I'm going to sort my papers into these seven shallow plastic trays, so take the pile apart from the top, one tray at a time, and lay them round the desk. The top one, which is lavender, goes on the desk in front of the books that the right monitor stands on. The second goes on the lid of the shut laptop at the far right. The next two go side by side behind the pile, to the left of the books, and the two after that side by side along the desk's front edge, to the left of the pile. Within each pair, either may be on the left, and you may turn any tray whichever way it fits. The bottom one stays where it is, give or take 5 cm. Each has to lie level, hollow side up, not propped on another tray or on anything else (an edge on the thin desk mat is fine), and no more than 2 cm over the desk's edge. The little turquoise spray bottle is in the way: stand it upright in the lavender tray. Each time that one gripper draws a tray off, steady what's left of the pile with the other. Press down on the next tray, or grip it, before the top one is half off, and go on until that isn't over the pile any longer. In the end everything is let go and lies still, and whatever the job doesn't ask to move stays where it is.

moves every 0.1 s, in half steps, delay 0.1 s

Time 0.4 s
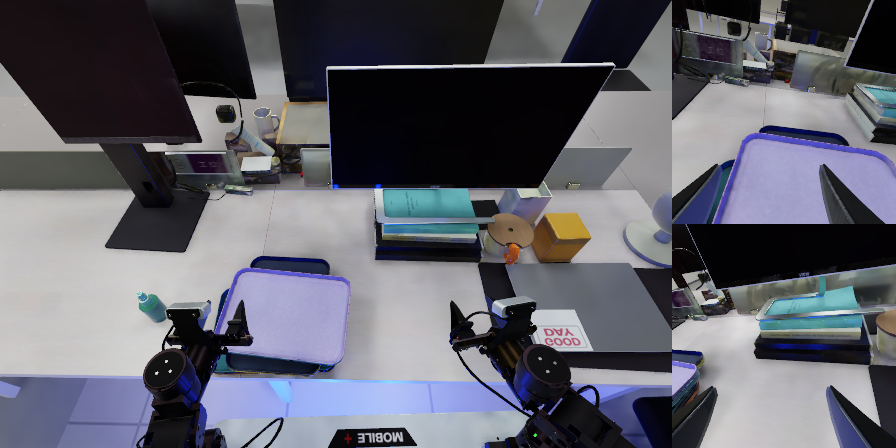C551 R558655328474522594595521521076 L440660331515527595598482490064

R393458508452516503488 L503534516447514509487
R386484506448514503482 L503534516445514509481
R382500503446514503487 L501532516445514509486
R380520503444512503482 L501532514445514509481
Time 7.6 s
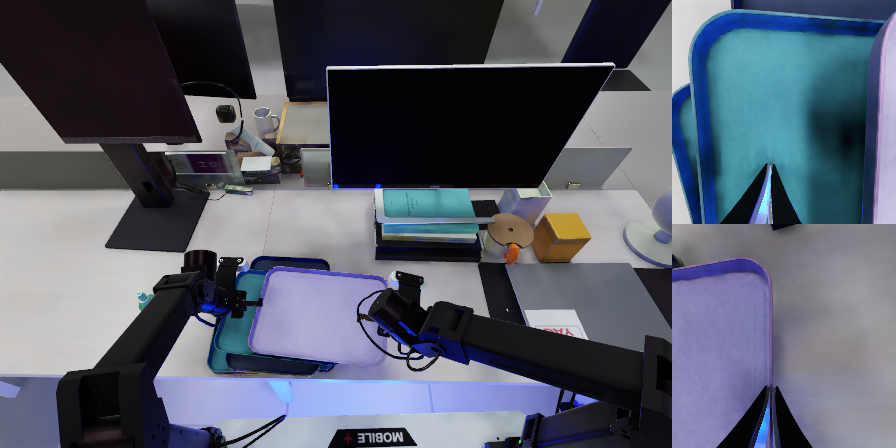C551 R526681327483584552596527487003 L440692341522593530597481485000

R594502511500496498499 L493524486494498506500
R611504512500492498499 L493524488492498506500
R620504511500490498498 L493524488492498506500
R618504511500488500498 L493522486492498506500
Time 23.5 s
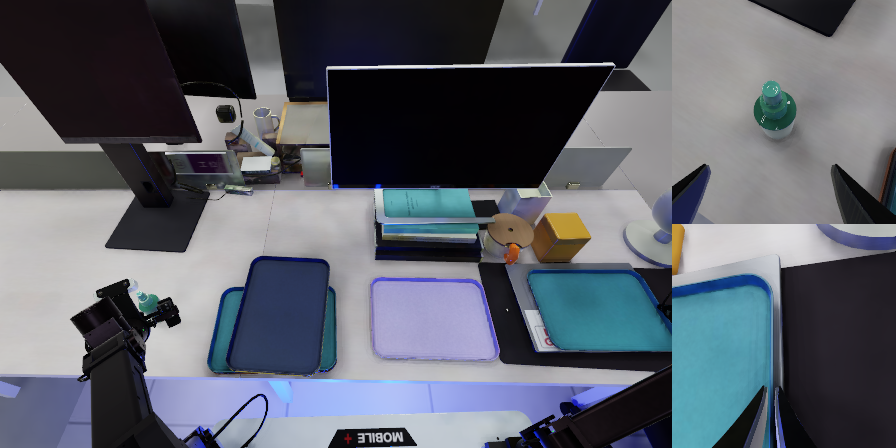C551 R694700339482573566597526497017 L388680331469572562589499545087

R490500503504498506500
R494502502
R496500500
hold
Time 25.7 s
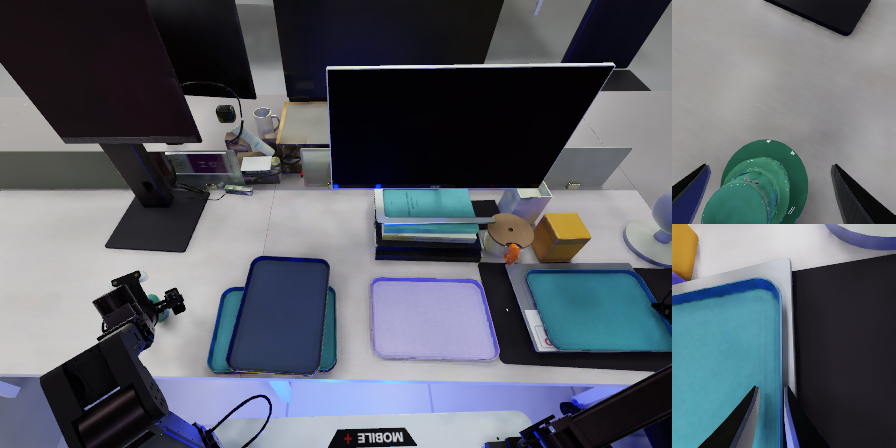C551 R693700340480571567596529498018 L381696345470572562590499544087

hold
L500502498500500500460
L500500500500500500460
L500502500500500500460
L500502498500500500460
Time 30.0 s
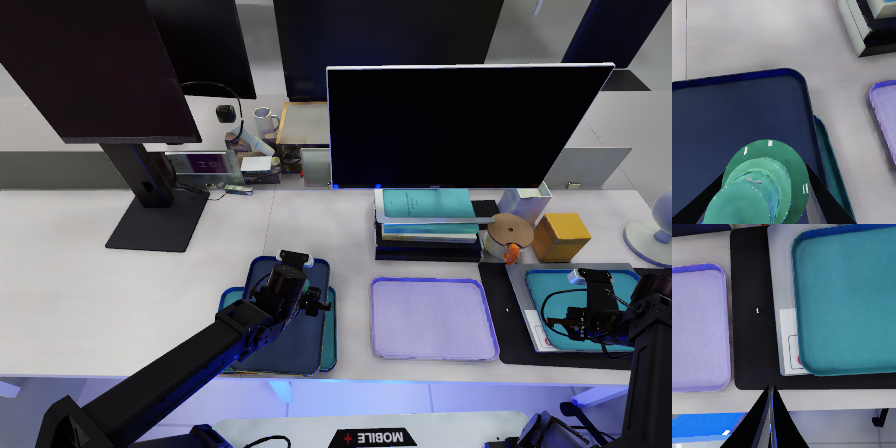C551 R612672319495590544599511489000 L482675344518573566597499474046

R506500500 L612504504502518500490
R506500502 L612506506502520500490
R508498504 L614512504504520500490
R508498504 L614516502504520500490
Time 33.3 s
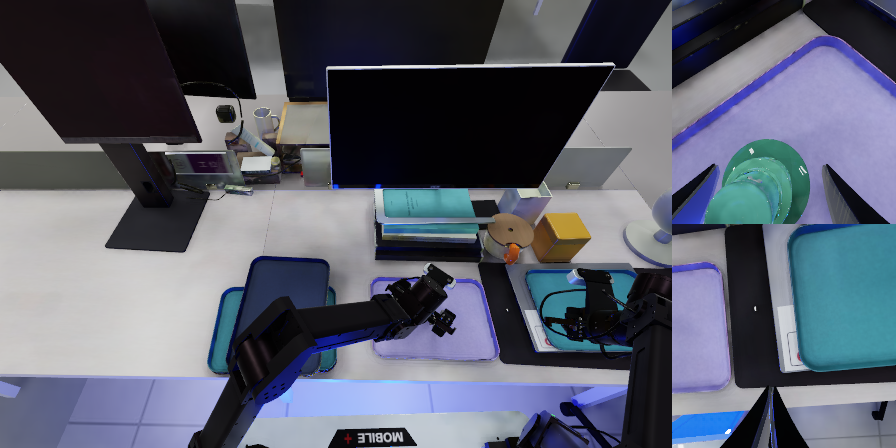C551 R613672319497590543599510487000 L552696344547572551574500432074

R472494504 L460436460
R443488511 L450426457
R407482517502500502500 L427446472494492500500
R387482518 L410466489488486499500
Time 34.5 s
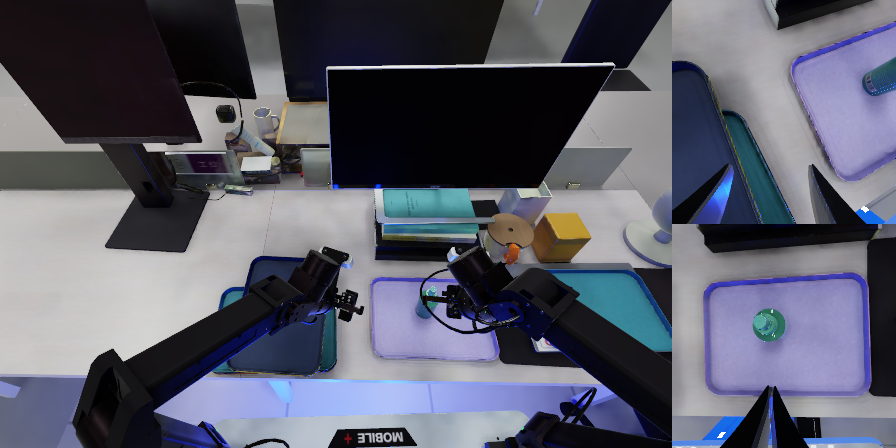C551 R550665329492590543599512493000 L491676340534584542590484459051

R371506515506508502500 L368490497476484499491
R371510515506506502500 L370488497474484497494
R371516515504504502500 L372486499476484497490
R371520515504504502500 L374484499476484497493
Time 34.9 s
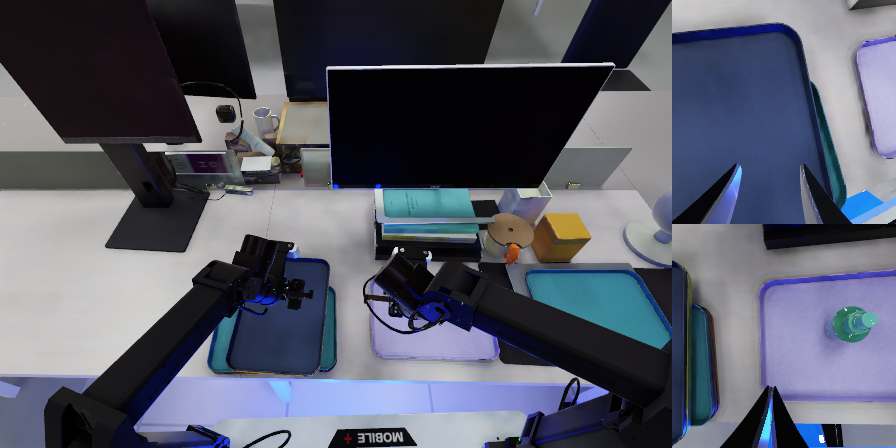C551 R523668331491589545599514493000 L464674341530589534594478476039

R375528515506504500500 L382484497478486497491
R377534515506504500500 L390488496478488495494
R381540513 L416492495482492495494
R385542514 L438496495486496495500
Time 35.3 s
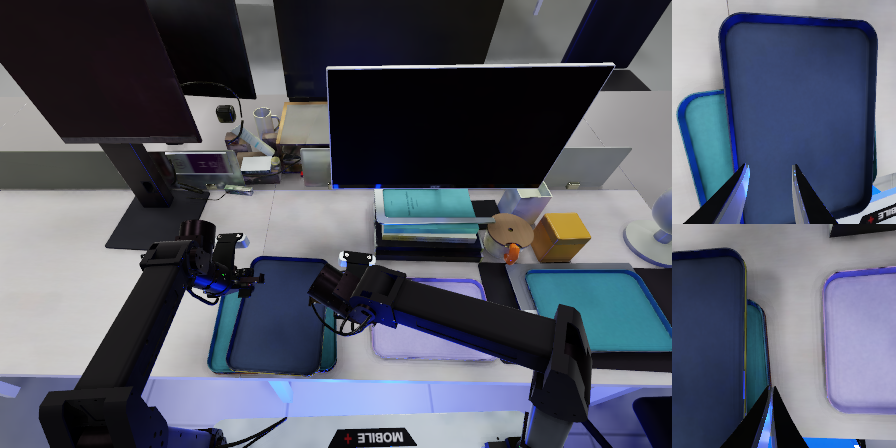C551 R497675333490588546599515492000 L441672343526593526596476490029

R409536511504502500500 L466512494490498495500
R431528508 L478528495494498496500
R467510508 L492522498
R496502504 L500508502
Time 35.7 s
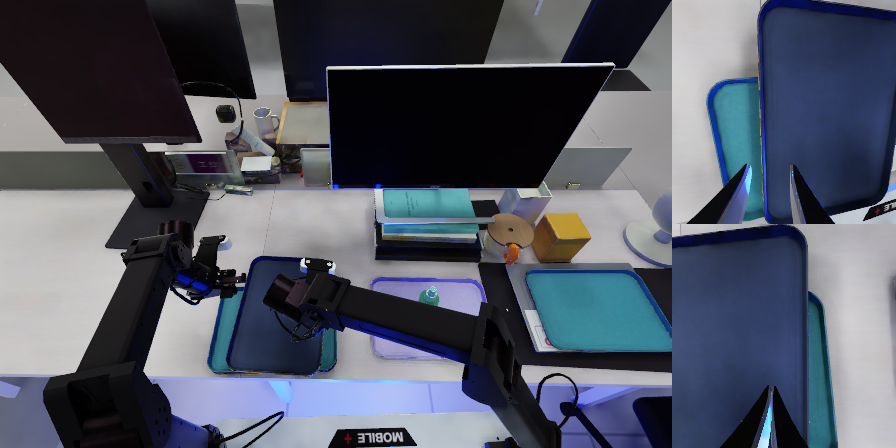C551 R481682334489588546598516492000 L436675342526594522596475493028

R510496505 L504498502
R508496504 L504498500
R508496504 L504498498
R508496504 L504498498
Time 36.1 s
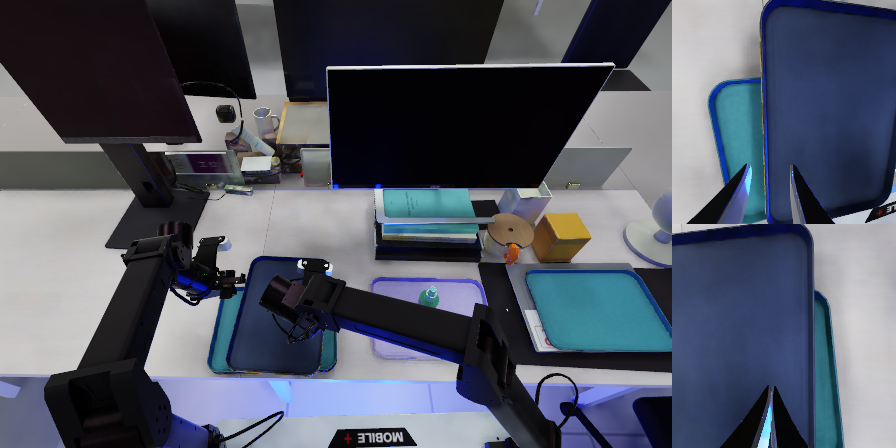C551 R481682334490588546598516492000 L436675342527594522596474492028

R506496504 L504500498
R504496502
R502496502
hold
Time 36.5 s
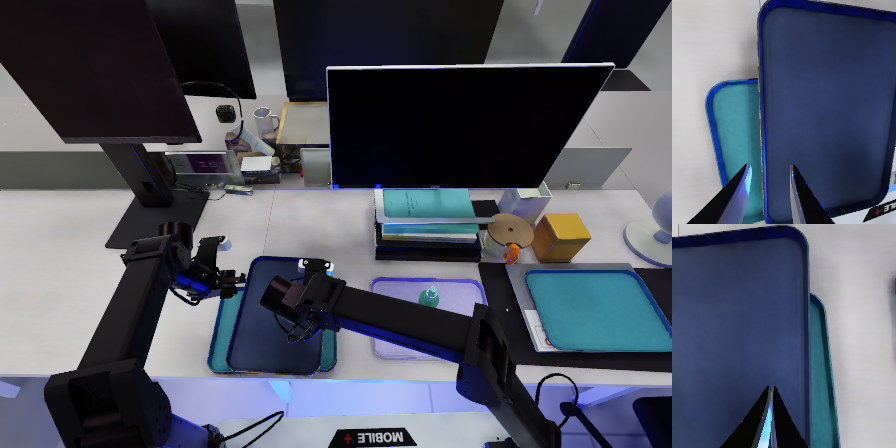C551 R482682335491588547599515492000 L436675342528593523596473492028

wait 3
L500526502
L502552504
L501570510
L499576514
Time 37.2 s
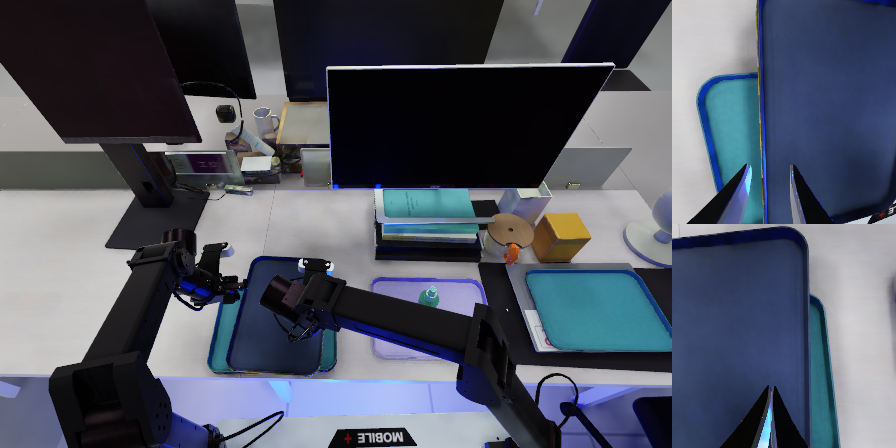C551 R482682335491588547599515492000 L436682341528594521596472493028

L499562514
L499544512
L499518512
L500506508
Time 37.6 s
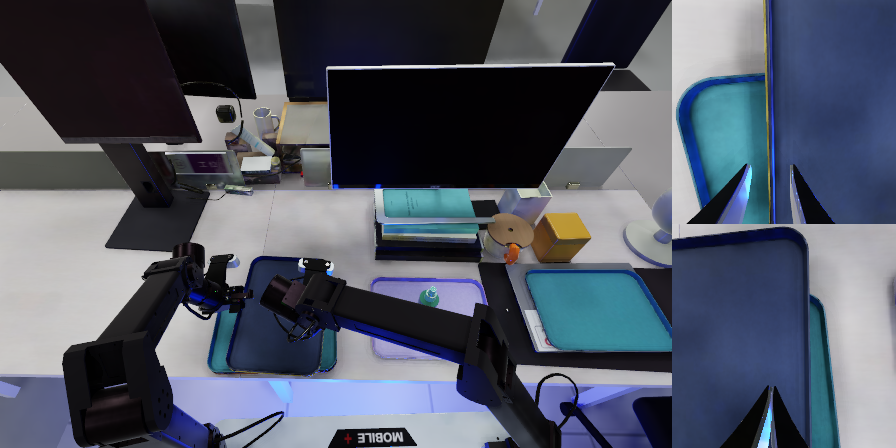C551 R482681335491588547599515492000 L436693342528593521596473492028

L500500506
L500500504
L500500504500498500473
L500500504500498500473
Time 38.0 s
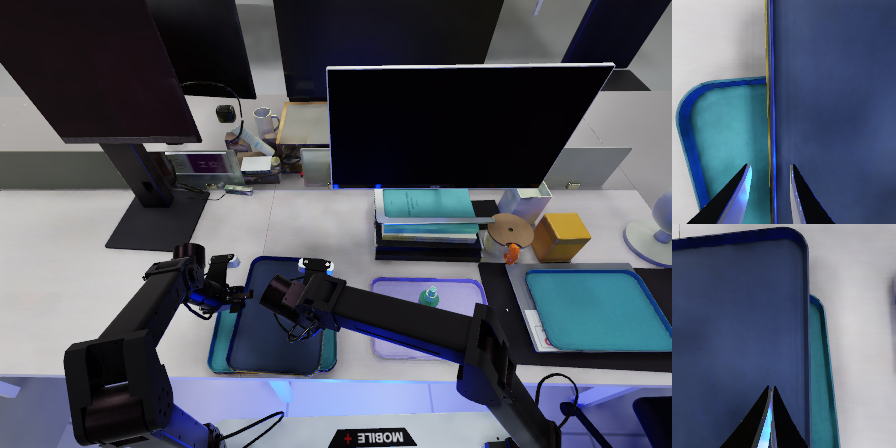C551 R482681335491588547599515492000 L436693342528593522596473492014

L500500502500500500486
hold
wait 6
L498480500
L498462500
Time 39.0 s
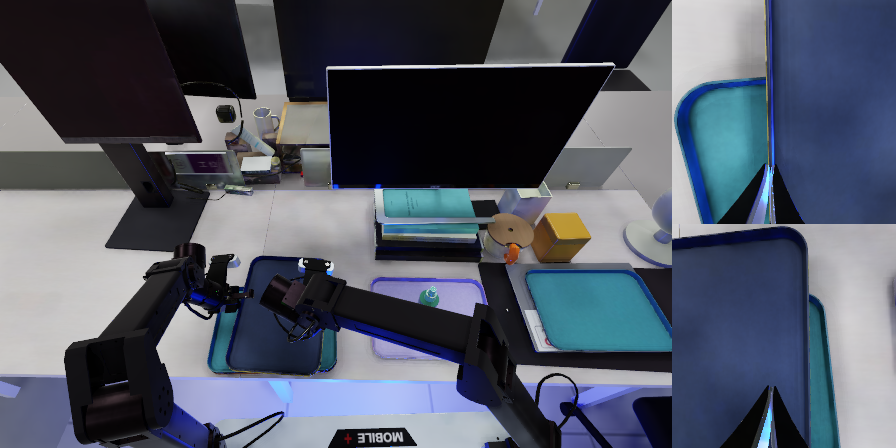C551 R482681335491588547599515492000 L436693343528594522596473492002

L486462501
L474470501
L448484499
L430494502
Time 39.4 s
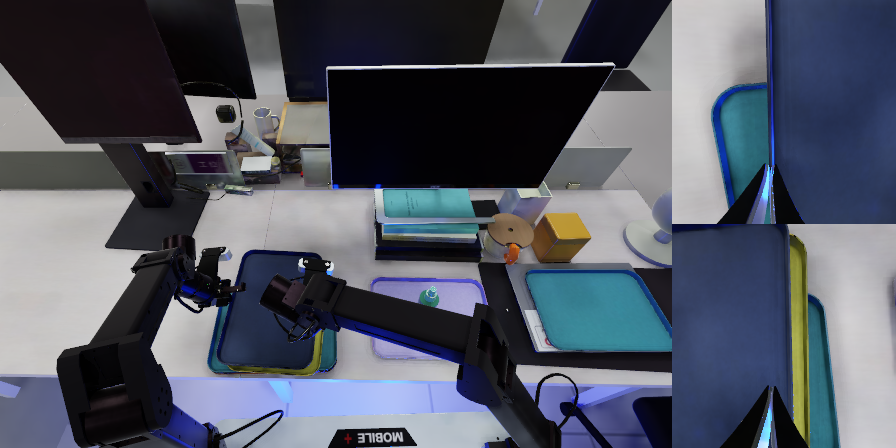C551 R482681335491588547599515492000 L429687344526594522597475494002

L430498502500504494499
L444496501502504494499
R500526502 L478494501502504492499
R502552504 L502496500502504492499
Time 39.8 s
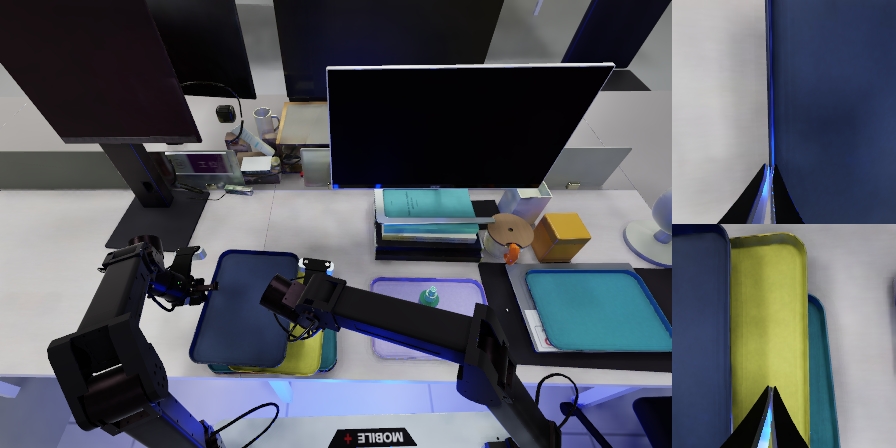C551 R482682335491588547599515492000 L415687344524595522597476495002

R500566506 L514496499503504490499
R498564508 L514496501502502492499
R494552506 L514496501500502492499
R496542502 L514496499500502492499
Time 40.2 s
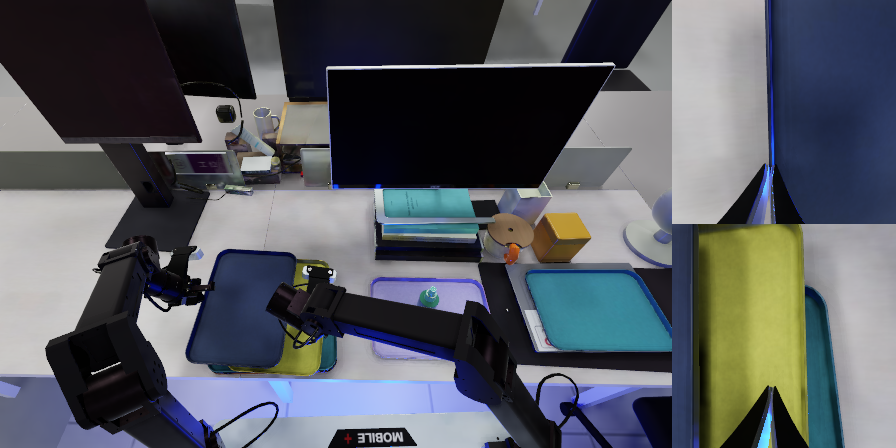C551 R483693336491587548598515490000 L416687344526594522597475493002

R496532500 L510496499500502494499
R498532498 L506498500
R498534498
R498534498
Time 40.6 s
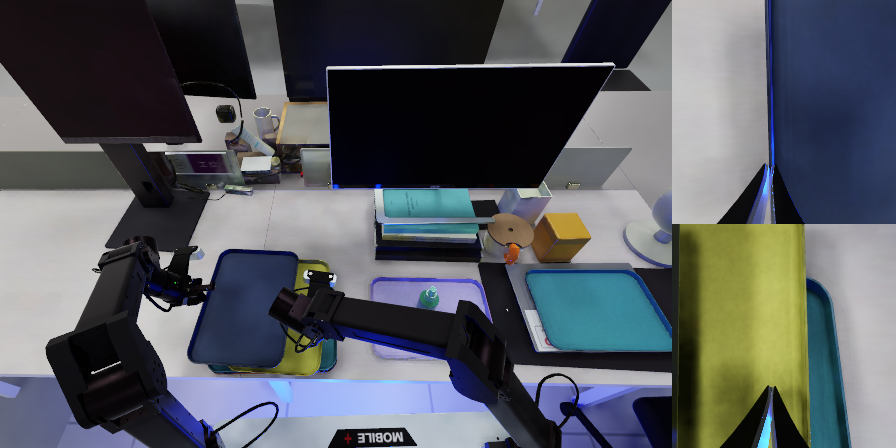C551 R483696336490587548598516491000 L417687344528593522596473493002

R498524500
R500516498
R502516498
R500516496
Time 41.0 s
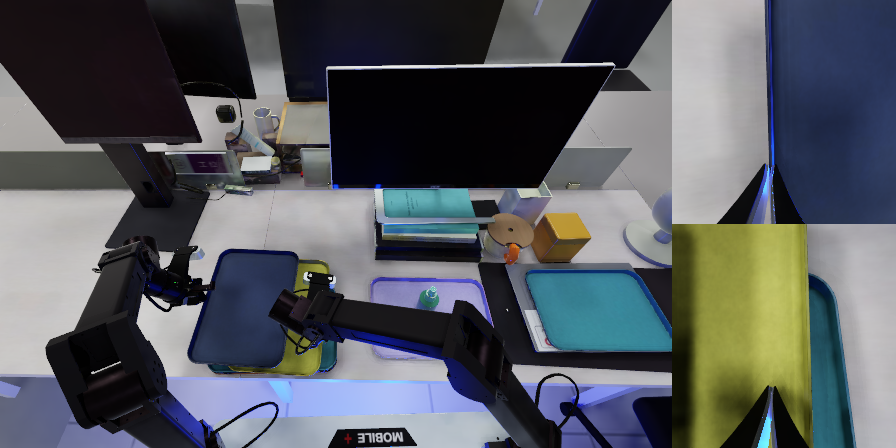C551 R482697336490587549598517491000 L417687344528593522596473493002

R502516496
R502516496
R502516496
R502514496
R502514494
R500514494
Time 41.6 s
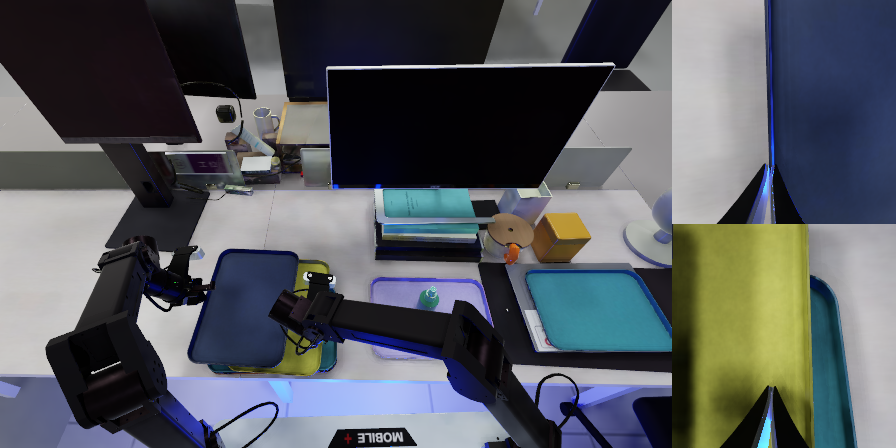C551 R482697337490586549598517491000 L417687344528593522596473493002

R502512494
R500512494
R500512494
R500512494
R500512494
R500512494
R500512494
R500512492
R500512492 L489500509500484500499
R500512494 L479500521500470500499
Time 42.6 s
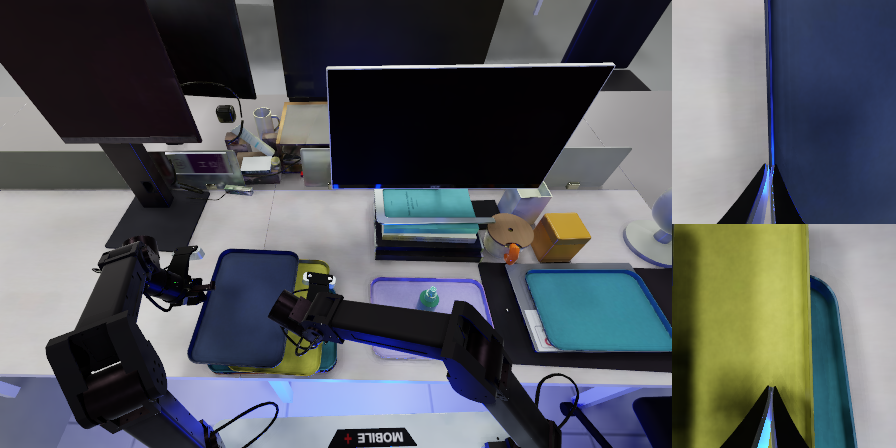C551 R482697337490586550598516491000 L417687345528593522596472494002

R500512494 L472498530502456500499
R500512494 L468498534502448502499
R500512494 L466500536500444504499
R500512492 L470500536500444504499
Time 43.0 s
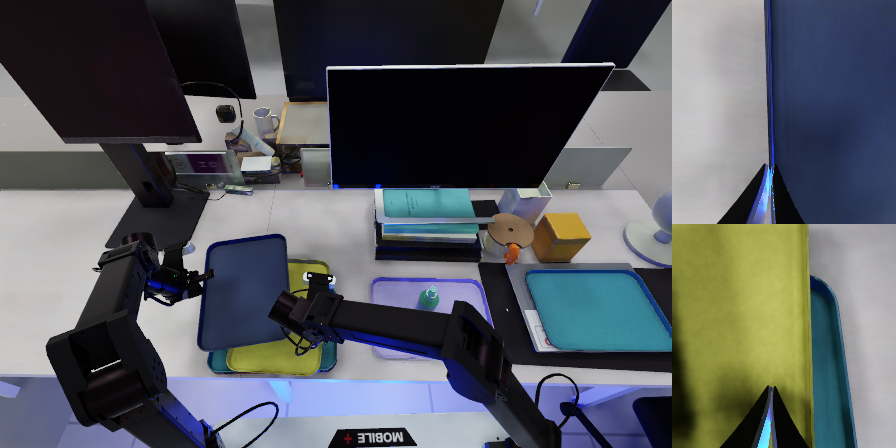C551 R482697337490586550598516491000 L413687349523593529594471517002

R500512492 L476500539500444504499
R500512494 L482498541500444504499
R500512494 L488498543500444504499
R500512494 L490498543502442504499
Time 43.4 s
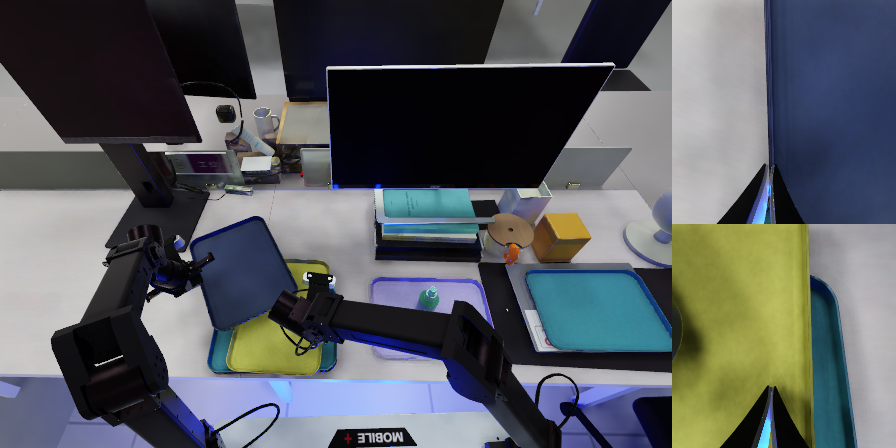C551 R482697337490586550598516491000 L411687357511594533582472551002

R500512494 L498498544502442504499
R500512494 L499496546502442506499
R500512492 L505496550504442506499
R500512492 L507496550504440506499
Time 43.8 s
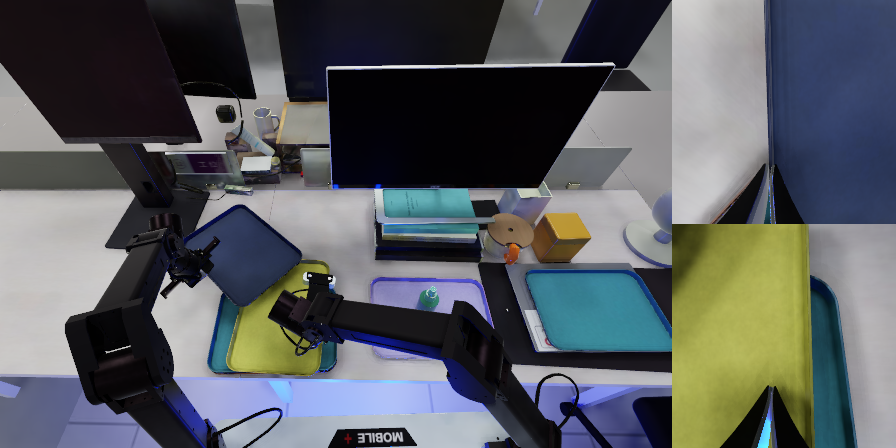C551 R482697337490586550598516491000 L414688364500594533561474574002

R500512494 L511494553504440508499
R500512494 L513492555504440508499
R500512494 L517494555504440506499
R500512492 L517494557504440506499
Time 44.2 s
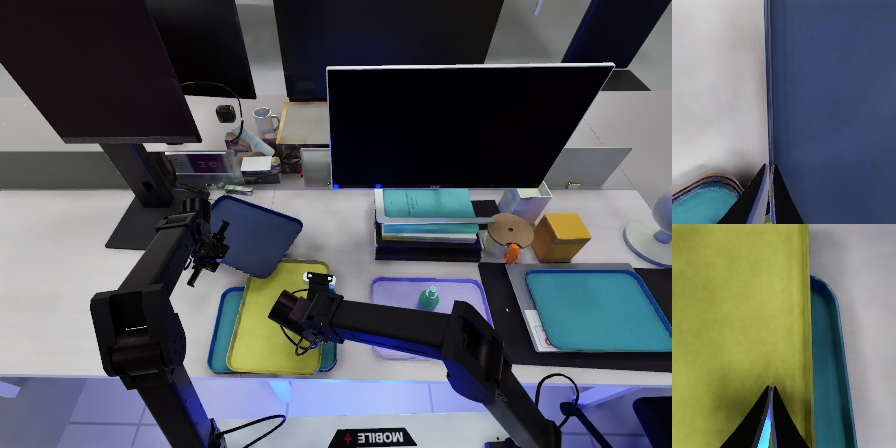C551 R482697337490586550598516491000 L421688374489594531534474590002

R500512494 L513494557502442508499
R500512494 L513494557501444510499
R500512494 L498494532501462510499
R500512492 L486492507503480510499
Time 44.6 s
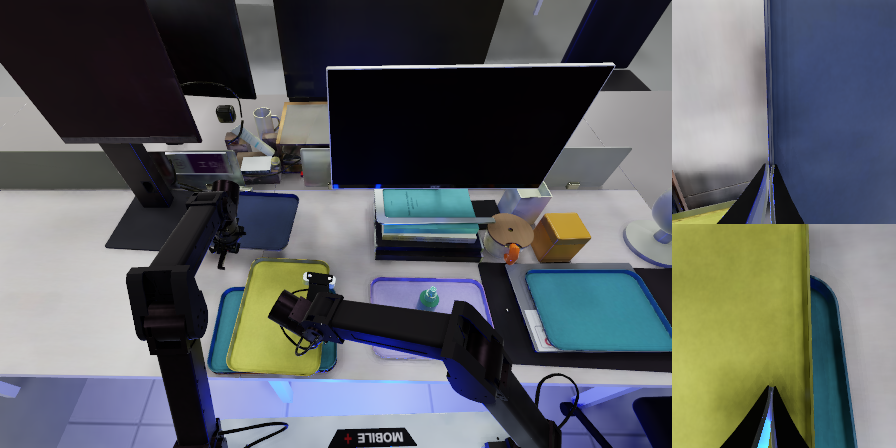C551 R482697337490586550598516491000 L427689384482595525508476597002

R500512492 L478488501503490510499
R500512494 L478488505505492512499
R500512494 L478488505505494512499
R500512492 L478488507505494512499
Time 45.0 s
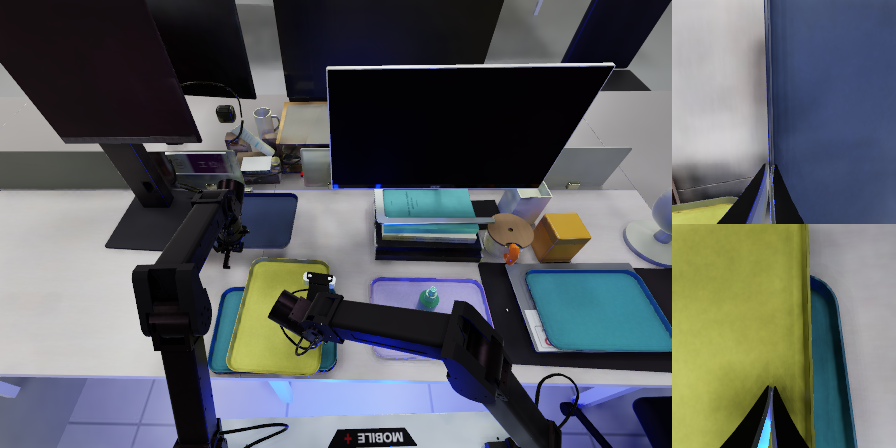C551 R482697337490586550598516491000 L426689384480595524506476597002

R500512492 L486488507506496508499
R500512494 L492490506504498504499
R500512494 L494492504
R500512494 L496496502
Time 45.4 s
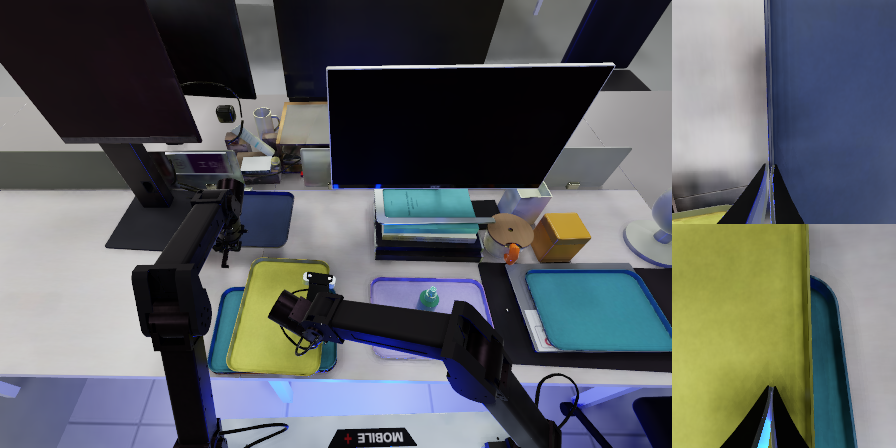C551 R482697337490586550598516491000 L425688384477594525505475597002

R500512494 L498498502
R500512494
R500512492
R500512492
R500512494 L502522508
R500512494 L501546518
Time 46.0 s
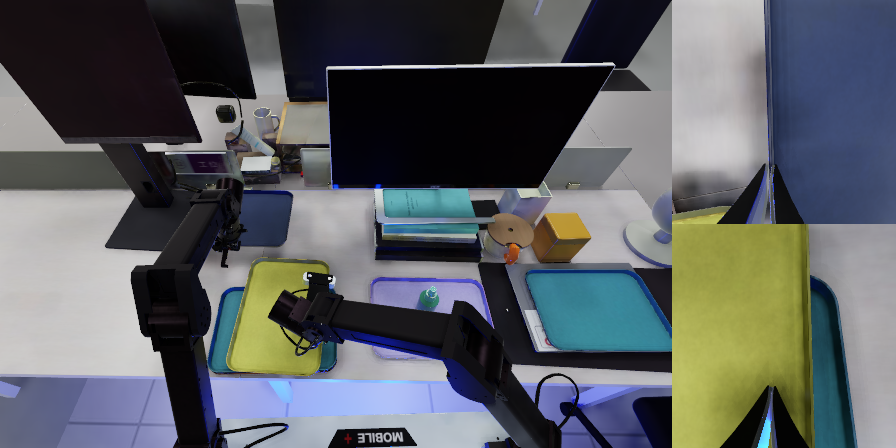C551 R482697337490586550598516491000 L425687385476593527505474596002

R500512494 L501572514
R500512492 L502586502
R500512492 L502570500
R500512494 L500552502
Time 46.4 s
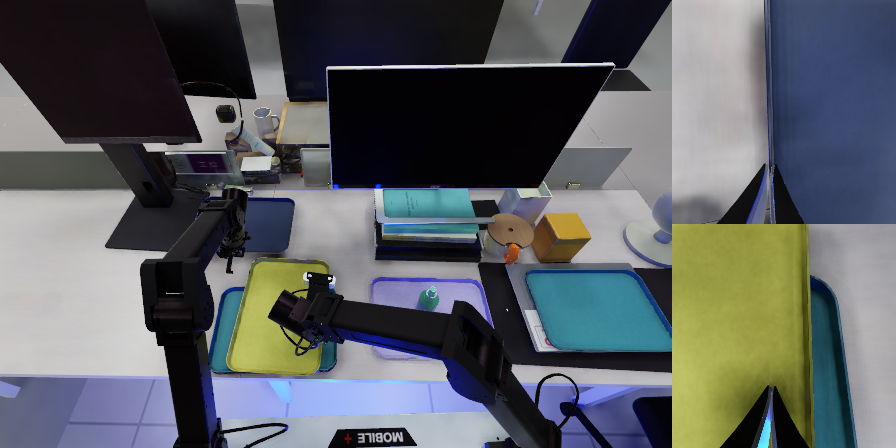C551 R482697337490586550598516491000 L425700386476594526505475597002

R500512494 L500528502
R500512494 L502516500
R500512494 L502512498
R500512492 L500512496
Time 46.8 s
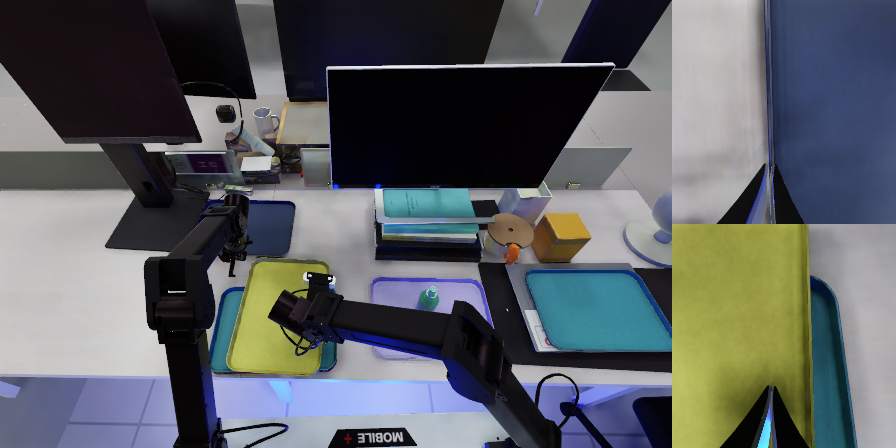C551 R482697337490586550598516491000 L425702387476593527505473596002

R500512492 L500512496498500500517
R500512494 L502512496498500500517
R500512494 L502510496496500500512
R500512492 L500510492
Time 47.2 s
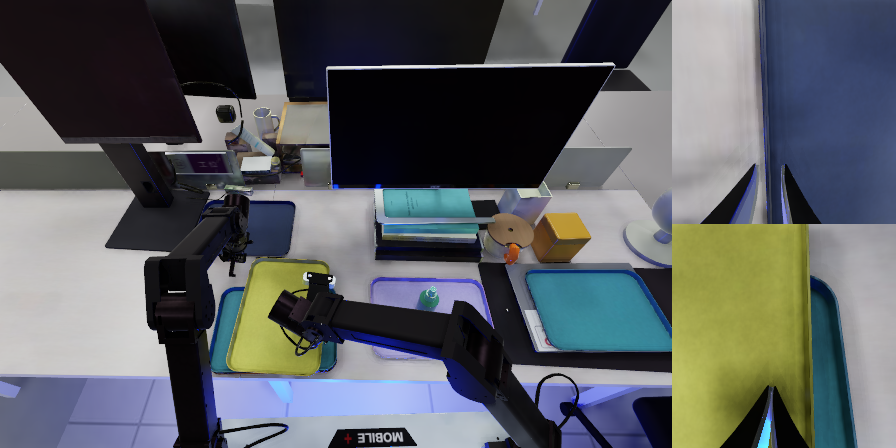C551 R482697337490586550598516491000 L424703387476593528505472596018

R500512492 L500508492
R500512494 L500502496
R500512494
R500484494
